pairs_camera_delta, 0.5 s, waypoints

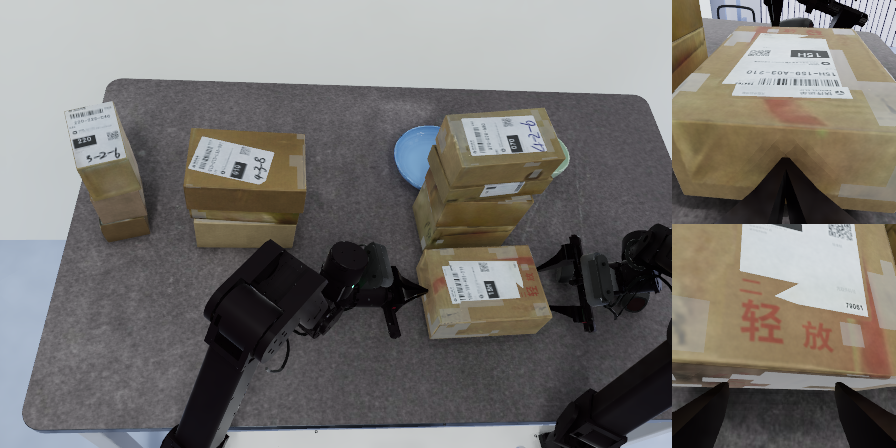R 380 120 980, -76 20 61, -4 -96 27, 64. L 155 123 949, 93 6 37, 17 82 -55, 0. Camera 911, 11 -54 -84

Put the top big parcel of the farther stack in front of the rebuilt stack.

R: position x=-11 y=+16 z=+17 rotation rx=-1.9 ry=-6.5 rz=+5.6 grip=+1 | L: position x=+5 y=+6 z=+32 rotation rx=+4.1 ry=+1.9 rz=-2.2
